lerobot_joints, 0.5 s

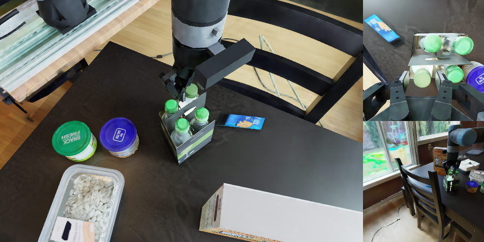R joints -197 -76 106 -119 -90 -5, 554 -34 170, -1 0 -100, -22 -98 0, 45. Camera 712 -258 576, -27 34 -90, 76 65 1
{"j1.pos": -197.5, "j2.pos": -76.4, "j3.pos": 106.1, "j4.pos": -119.4, "j5.pos": -90.0, "j6.pos": -4.7, "grip.pos": 53}

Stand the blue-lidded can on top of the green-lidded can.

{"j1.pos": -203.8, "j2.pos": -83.8, "j3.pos": 111.3, "j4.pos": -117.4, "j5.pos": -90.1, "j6.pos": 3.0, "grip.pos": 53}
